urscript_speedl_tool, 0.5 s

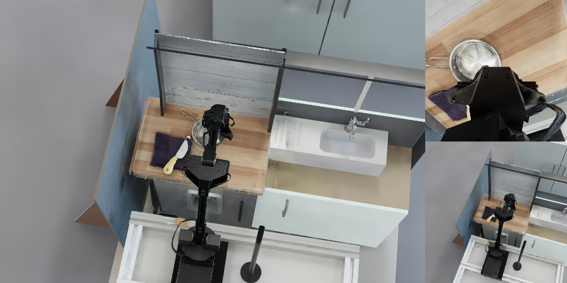R 16 1730 774, 0 100 -1, 80 0 -60, 25. Camera 1793, 0 92 40, 100 0 0

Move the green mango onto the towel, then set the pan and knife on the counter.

speedl(in_tool([0.002, 0.012, 0.026, 0.01, 0.01, -0.13]), a=5)
rq_move(137)
